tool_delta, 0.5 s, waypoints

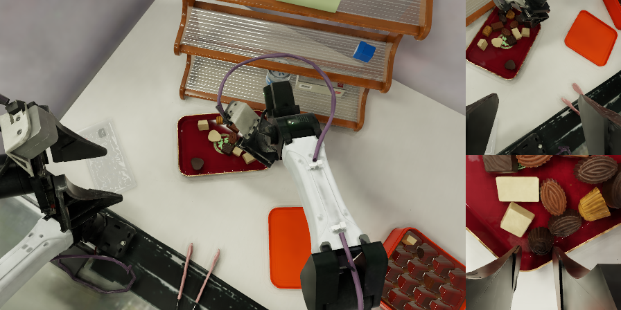R 75 726 212, -33 93 19, 50 0 87, 32. L -193 442 96, 84 44 32, 46 -24 -86, 86. Camera 761, 0 96 27, 100 0 0

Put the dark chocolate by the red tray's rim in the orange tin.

R501502507499502499499 L500501500501500500500
